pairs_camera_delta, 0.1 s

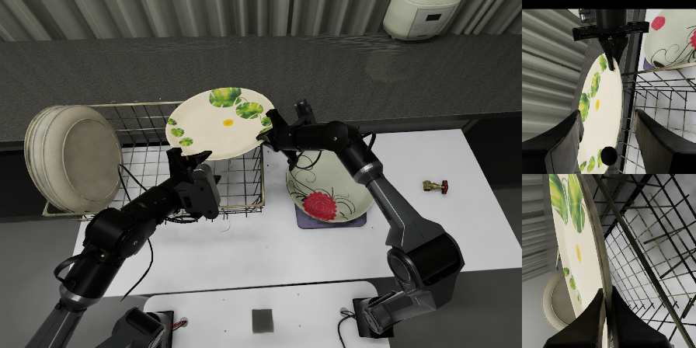R 3 -93 698, -70 -9 71, 41 76 50, 3. L -106 -13 565, 47 -47 75, 20 88 43, 52. Camera 865, 0 -47 -88

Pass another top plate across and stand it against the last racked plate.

R: position x=-10 y=-13 z=-31 rotation rx=+2.9 ry=-4.2 rz=+1.6 grip=-3 | L: position x=+1 y=-10 z=+8 rotation rx=+4.3 ry=-2.9 rz=+1.0 grip=+1
